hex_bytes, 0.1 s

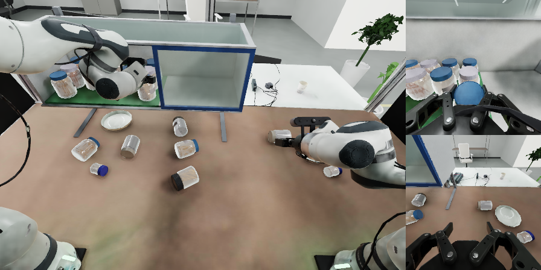R 372 562 543, 2 66 75, 100 -4 1, 88. L -268 465 854, 7 38 92, 100 -1 -8, 69. Camera 822, 2 71 71, 100 -3 0

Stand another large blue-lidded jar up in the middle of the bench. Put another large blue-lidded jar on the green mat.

8008008008008008000007EF7F67F8800800800008
